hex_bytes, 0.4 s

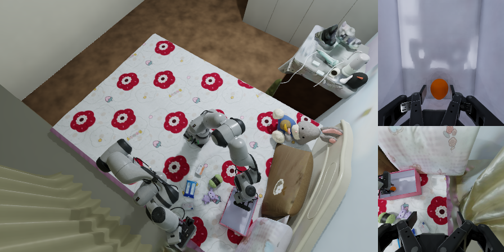R -3 1297 -97, 39 88 -29, -61 1 -80, 90. L 420 1674 115, 8 99 -8, -89 10 44, 56. Camera 1729, 0 91 41, 100 0 0

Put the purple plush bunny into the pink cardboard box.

8008008008008008000008067F8782800800800612
